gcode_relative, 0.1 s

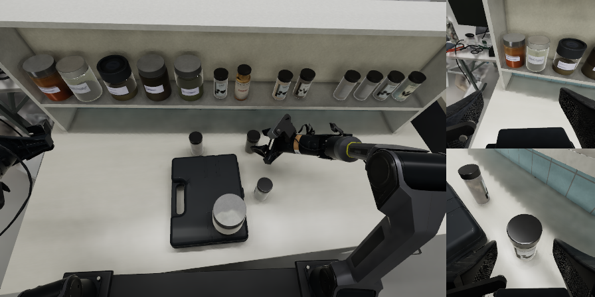R 408 -184 81, 48 65 -59, 80 -59 0, 70. L 297 373 309, 88 22 -41, 24 -97 0, 99. Camera 14 -21 694, 51 -5 -86, -5 -100 3

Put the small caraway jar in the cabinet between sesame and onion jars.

T1 G91 G1 X2.6 Y3.7 Z-2.7 A0.0 B0.0 C0.0 S69.8
T2 G91 G1 X0.0 Y0.0 Z0.0 A0.0 B0.0 C0.0 S99.3
